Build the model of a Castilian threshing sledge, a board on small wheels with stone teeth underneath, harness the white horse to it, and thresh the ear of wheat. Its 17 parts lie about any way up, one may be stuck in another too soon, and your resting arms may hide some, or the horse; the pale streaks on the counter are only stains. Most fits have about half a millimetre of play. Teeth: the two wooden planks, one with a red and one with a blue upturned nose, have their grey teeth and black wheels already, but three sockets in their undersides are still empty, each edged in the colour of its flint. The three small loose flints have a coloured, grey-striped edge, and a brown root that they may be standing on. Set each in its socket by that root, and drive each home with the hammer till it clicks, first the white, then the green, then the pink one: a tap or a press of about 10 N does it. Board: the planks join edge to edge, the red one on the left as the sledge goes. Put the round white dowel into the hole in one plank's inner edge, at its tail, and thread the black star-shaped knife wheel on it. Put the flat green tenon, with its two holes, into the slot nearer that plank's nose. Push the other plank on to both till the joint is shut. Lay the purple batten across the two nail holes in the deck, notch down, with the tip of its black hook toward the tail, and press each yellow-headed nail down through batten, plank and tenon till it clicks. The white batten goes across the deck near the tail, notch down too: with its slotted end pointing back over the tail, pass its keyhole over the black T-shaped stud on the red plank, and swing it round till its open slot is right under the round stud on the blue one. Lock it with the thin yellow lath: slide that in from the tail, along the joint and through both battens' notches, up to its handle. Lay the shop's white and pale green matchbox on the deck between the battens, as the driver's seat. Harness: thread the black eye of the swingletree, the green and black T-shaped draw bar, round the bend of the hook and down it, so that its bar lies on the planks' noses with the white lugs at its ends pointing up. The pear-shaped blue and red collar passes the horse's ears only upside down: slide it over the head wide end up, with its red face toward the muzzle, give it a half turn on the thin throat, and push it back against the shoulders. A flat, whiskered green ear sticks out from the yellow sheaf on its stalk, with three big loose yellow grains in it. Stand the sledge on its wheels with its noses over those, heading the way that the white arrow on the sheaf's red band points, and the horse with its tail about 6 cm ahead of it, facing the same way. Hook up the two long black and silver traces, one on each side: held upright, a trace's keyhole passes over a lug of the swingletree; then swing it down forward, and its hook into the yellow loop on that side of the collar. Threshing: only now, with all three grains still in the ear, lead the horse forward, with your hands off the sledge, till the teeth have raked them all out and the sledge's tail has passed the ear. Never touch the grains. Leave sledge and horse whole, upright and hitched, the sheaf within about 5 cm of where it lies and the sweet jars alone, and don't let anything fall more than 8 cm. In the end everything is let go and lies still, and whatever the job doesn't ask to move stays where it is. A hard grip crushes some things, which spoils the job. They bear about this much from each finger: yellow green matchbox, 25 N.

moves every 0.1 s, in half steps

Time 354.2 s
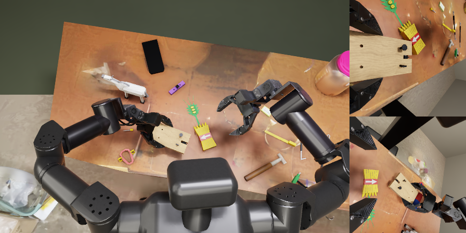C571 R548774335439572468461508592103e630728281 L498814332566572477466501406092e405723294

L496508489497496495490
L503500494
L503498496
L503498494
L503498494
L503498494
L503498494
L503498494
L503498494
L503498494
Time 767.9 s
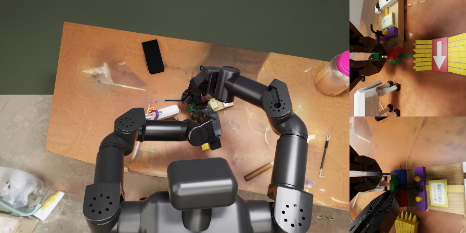C571 R513808375456589488529502404008e584707321 L527812367481582554406500467013e460734312

R488502496
R490500496
R490498496
R490498496
R492498497
R492498497
R490498496
R492498497
R492498497
R490498496
R492498497
R492498497
R492498497
R492496497
R492496497
R492498497
R492498497
R492498497
R492498497
R492498497
R492498497
R494498497
R494498499
R496498499
R496498499
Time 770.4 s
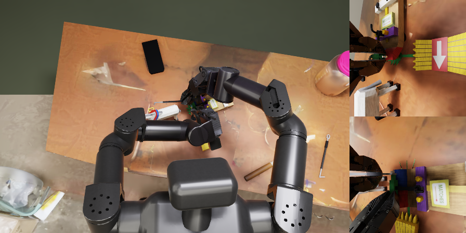C571 R513809375456589488529502404008e584708321 L527812367481582554406500467013e460734312

R496498497
R496498499
R496496499
R496496499
R496498499
R496498499
R496496499
R498500500503502494505
R498504500504502486500
R496502497502500490500
R496502497504498488500
R498504500504498484500
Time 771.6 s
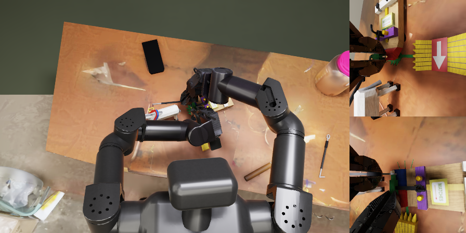C571 R512810375465593492528502404008e581706322 L527812367481582554406500467013e460734312

R496502497504498490500
R496500499503500492500
R498502500504500488500
R498500500501500492500
Re500506498
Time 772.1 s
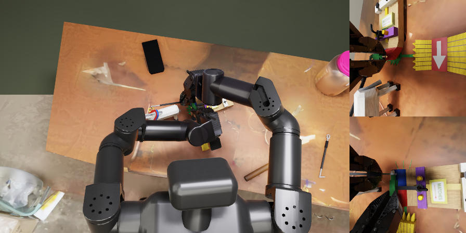C571 R512811375473596494529502404008e577704323 L527812367481582554406500467013e460734312

Re504508499
R498498500
R498498500
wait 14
R498498498500500498500
R498498498500498498500
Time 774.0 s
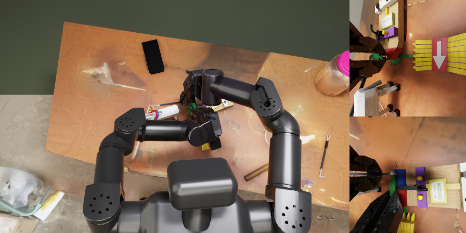C571 R512811375473596494528502404008e577705323 L527812367481582554406500467013e460734312

R498500498501498494500
R498500500501498492500
R498500500503500492500
R498502500503500492500e492508499
R498502500501500492500e490510498
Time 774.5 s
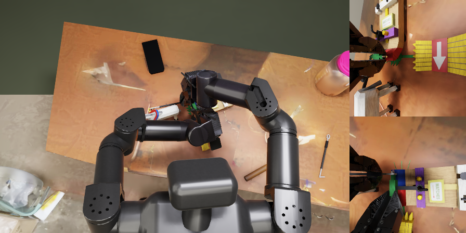C571 R513812375481598496530502405008e574705323 L527812367481582554406500467013e460734312

R498502500501502494500
hold
hold
hold
hold
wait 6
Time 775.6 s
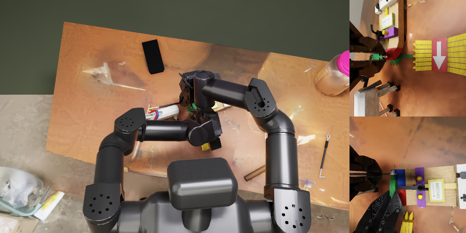C571 R512812375483598497529502404008e572706323 L527812367481582554406500467013e460734312

R500500502500500498490
R499500504501500496493
R499500504501500496518
R499498504500500498518
R501498504502500500515
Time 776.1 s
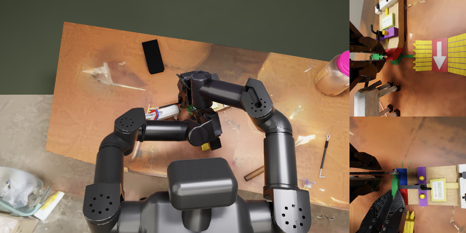C571 R511813374485599496530501405021e570706323 L527812367481582554406500467013e460734312

R507498509502502500506
R509498509
R508498511
R508498511
R507498509
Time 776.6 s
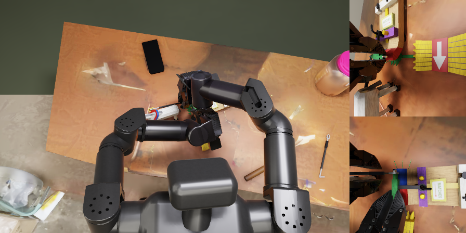C571 R511813374485599496530501405024e571706323 L527812367481582554406500467013e460734312

R507498509
R507498509
R507498509
R507498509
R507498509
R505498507
R505498505
R503498505
R503498505
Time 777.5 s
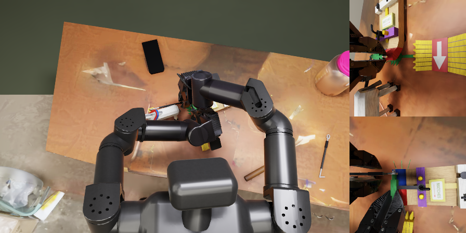C571 R512813375485599497530501405024e571706323 L527812367481582554406500467013e460734312

R501498504
hold
R501498504
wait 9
R502488500
R504474501
R504464501
R504464499
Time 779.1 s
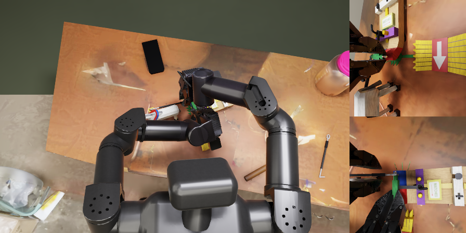C571 R513808375485599497530502404024e572703323 L527812367481582554406500467013e460734312

R516452502
R528440504
R529454509500500500510
R523478508500500500510e529494498
R518492503500500500507e525504498
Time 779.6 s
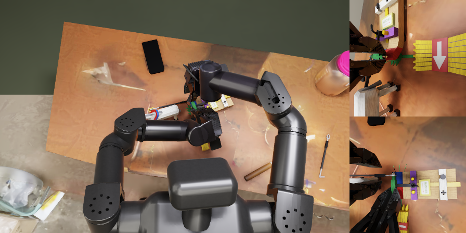C571 R519797377485599498530502405032e579696323 L527812367481582554406500467013e460734312

R514496498
R514496498
R516494500
R512494502
R510496500
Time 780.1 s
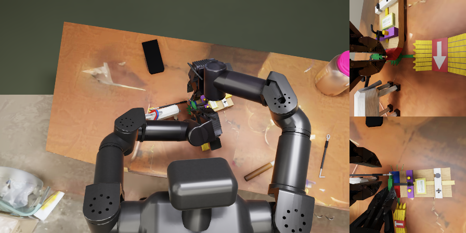C571 R522796378485599497529502404033e582696323 L527812367481582554406500467013e460734312

R510498500
R512498500
R510496500
R508496499
R508498501
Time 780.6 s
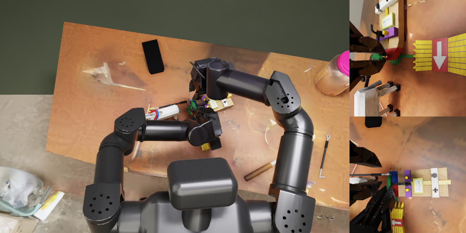C571 R524795378485599497529502404033e584695323 L527812367481582554406500467013e460734312

R508500501e510508498
R508498499e512508498
R507500497
R507500497
R507500497
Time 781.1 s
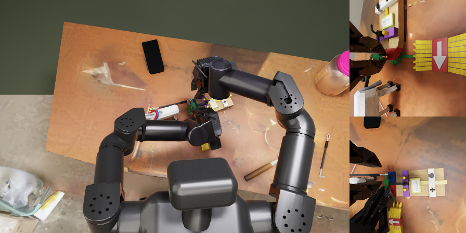C571 R526794379485599498529502404033e586696322 L527812367481582554406500467013e460734312

R506500499
R506498499
R508498501
R508498501
R504500499
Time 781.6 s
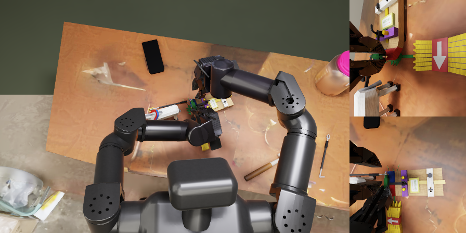C571 R527793379485599497529502404033e587695322 L527812367481582554406500467013e460734312

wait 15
Re502500500
R498500500499502504500e504498499
R494498501501504508500e509496497
R493496505502506510500e510494498
R491494505502510512500e513492496
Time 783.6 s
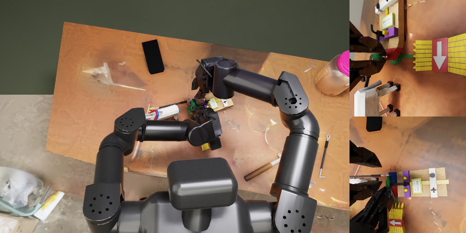C571 R526793379479598498526504403033e589694321 L527812367481582554406500467013e460734312

R489492506502512514500e515492496
R488488510501516518500e517490495
R488486512503520521500e521488493
R491482519505522521500e524486492
R489478521505524523500e526486492
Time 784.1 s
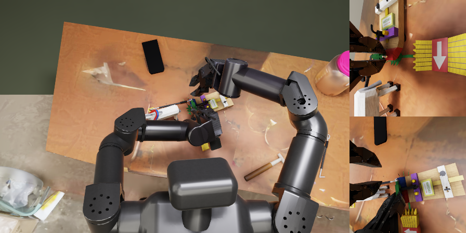C571 R522790383461592506507510401033e595691320 L527812367481582554406500467013e460734312

R494472525504530525500e528486490
R499470530504534525500e530484488
R506466537505536523500e530484488
R512462540505540523500e530484487
R521460546504546525500e533484483
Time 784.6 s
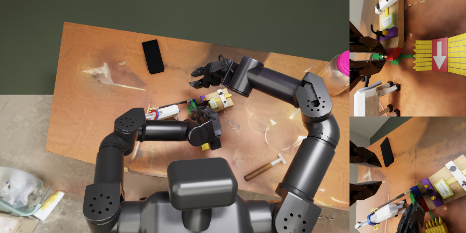C571 R522781392446580526471511405033e602688317 L527812367481582554406500467013e460734312

R535460548503548523500e533484483
R547462550501552520500e533484481
R557462549501554520500e534484479
R570466543499556518500e536484477
R585474540496560514500e534486477
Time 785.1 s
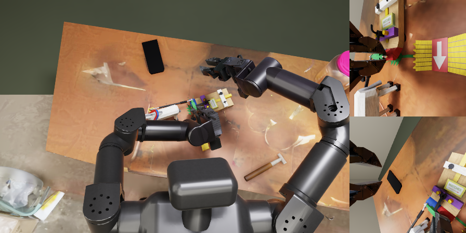C571 R537772404453570553426501432033e611684311 L527812367481582554406500467013e460734312

R592478531492560513500e532488477
R600484522490560513500e532488475
R608492511489562508500e532488475
R608502495485560506500e530490474
R606508480481558507500e531492472
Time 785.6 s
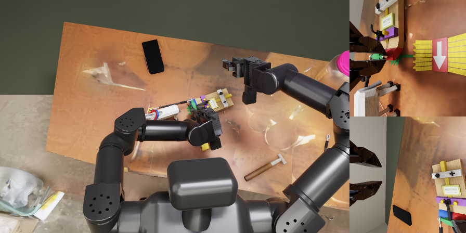C571 R564770406481575564402488484033e619681305 L527812367481582554406500467013e460734312

R604512468479556507500e529492472
R598514455477554505500e529492472
R590518443475550504500e526494474
R579520435473546504500e524496475
R570520428471542504500e522498477
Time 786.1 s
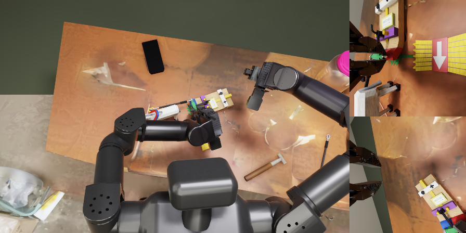C571 R587775392505588547407487534033e626680298 L527812367481582554406500467013e460734312

R556516424471538504500e520498477
R546514424471534504500e518498478
R536512427473530504500e515500482
R529508434475526502500e513500482
R520506438479522503500e512500486
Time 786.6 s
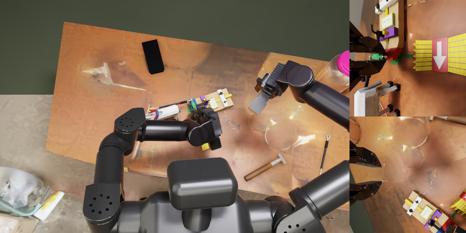C571 R598779372512597521421496561033e630680294 L527812367481582554406500467013e460734312

R514504448481518503500e510500487
R511502455484514501500e508500489
R505500470490508502500e505500493
R503500482494504501500e503500494
R501500492e500500498
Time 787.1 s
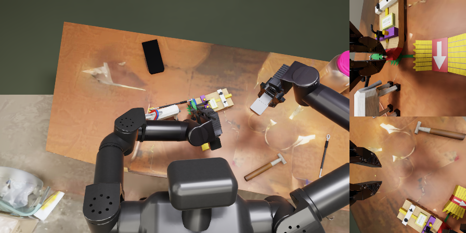C571 R600779364512599510427502568033e631680291 L527812367481582554406500467013e460734312

hold
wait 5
R498502500500502502500e502502498
R493506503501508508500e503506496
R489510506501516516500e505510495
R488512512503524523500e507514493
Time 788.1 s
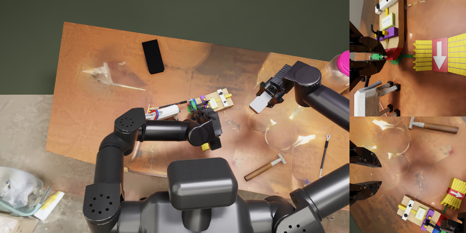C571 R597781364504599509432496574033e632681291 L527812367481582554406500467013e460734312

R487514518502532527500e509518491
R490516525501540531500e510522489
R497516532503548535500e512526488
R510516538505556535500e515528482
R528516543505562535500e515528480
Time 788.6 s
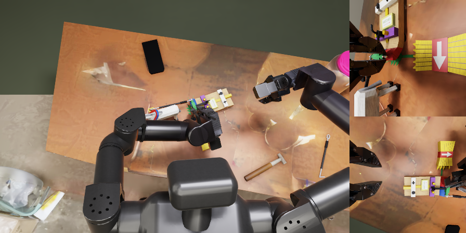C571 R595784373478596517474478594033e635687288 L527812367481582554406500467013e460734312

R546518544505566535500e516528478
R568522543503572533500e516530476
R591528537502576529500e516530474
R613534528500580524500e514528472
R632540512497582522500e515526470
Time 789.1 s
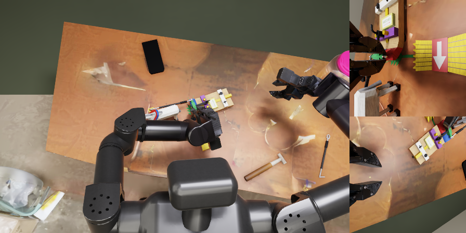C571 R615789383471588538546478586033e639694282 L527812367481582554406500467013e460734312

R645546492495582519500e515524468
R654550471494582515500e513520466
R658554448490580513500e513518466
R652554431486576510500e511516465
R643552415485572508500e511512467
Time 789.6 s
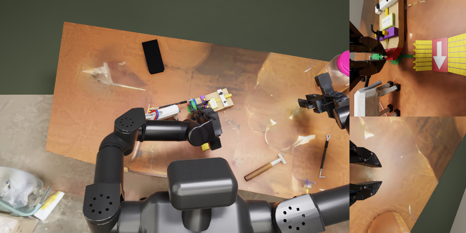C571 R652802373491588546594493534033e642699274 L527812367481582554406500467013e460734312

R629546403485568508500e511508467
R616542395483562505500e509506467
R599536396483556503500e509506471
R578528401485548506500e506504475
R565522407485542506500e506502477
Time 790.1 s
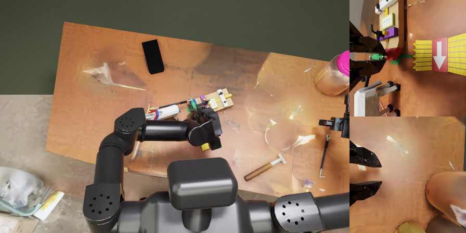C571 R676811348505594533599500483033e644700267 L527812367481582554406500467013e460734312

R555516420488536502500e505500481
R538510435490528502500e504498484
R528506452491520503500e502498488
R519504471496510499500e501500492
R510500487e501498494
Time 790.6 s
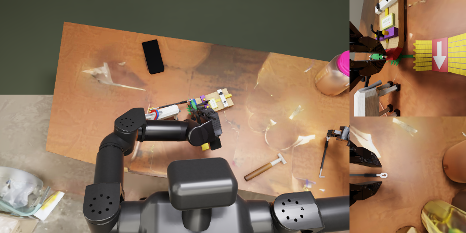C571 R683813335509596525594500465033e645700264 L527812367481582554406500467013e460734312

R505500497
R504498503
hold
hold
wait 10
R501510504500500500508
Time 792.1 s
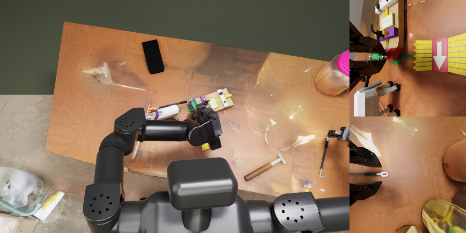C571 R684813335510596525594500465034e644700264 L527812367481582554406500467013e460734312

R501520508500500500508
R499526506500500502506
R500524502
R502516498
R500516500
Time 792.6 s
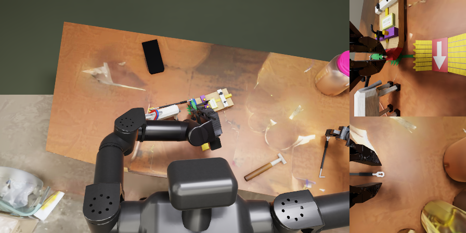C571 R684817337509596526594501465040e643702267 L527812367481582554406500467013e460734312

R499516504
R500518502
R500516502
R500516500
R500514502
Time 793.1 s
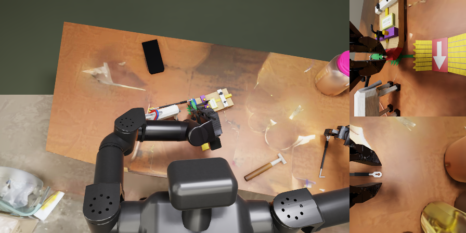C571 R685821339509596526594501465040e642705271 L527812367481582554406500467013e460734312

R500514500
R500512500
R498510498
R498510498
R498510498
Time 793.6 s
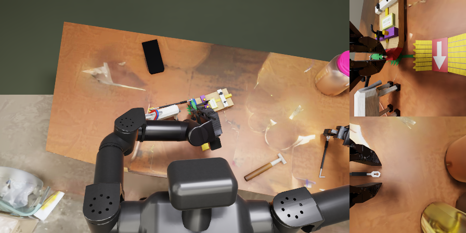C571 R685823339509596526594501465040e641706272 L527812367481582554406500467013e460734312

R498510498
R498510500
R498508498
R498508498
R498510498
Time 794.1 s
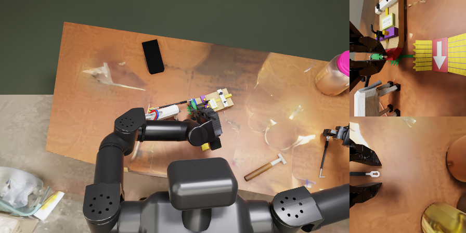C571 R685824339509596526594501465040e641707274 L527812367481582554406500467013e460734312

R498512500
R498512498
R498510498
R498508498
R498506498498502500460
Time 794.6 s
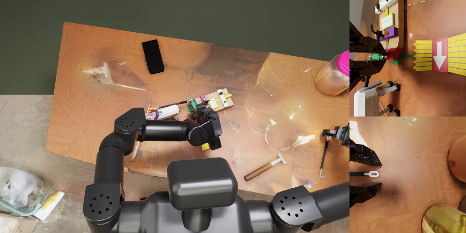C571 R685826340509596526594501465035e640708275 L527812367481582554406500467013e460734312

R498504498498502500460
R496502497500500500471
R496502497500500500487
R496502497500500502486
R499502496498500502486
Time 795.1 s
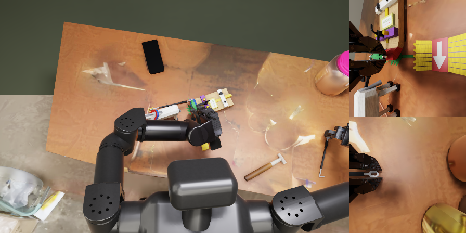C571 R685826340509596525593501464015e640708275 L527812367481582554406500467013e460734312

R499502496
R498502498
R498502500
hold
R498502498
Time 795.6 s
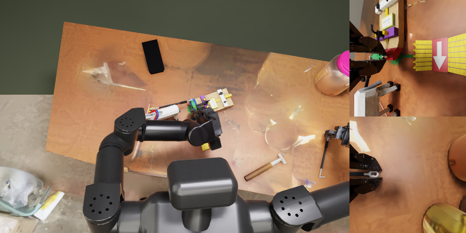C571 R685826340509596525593500464015e640708275 L527812367481582554406500467013e460734312

R496502497
R496502497
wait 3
R498470500
R498440500
R505418507
R503416509
R500448510
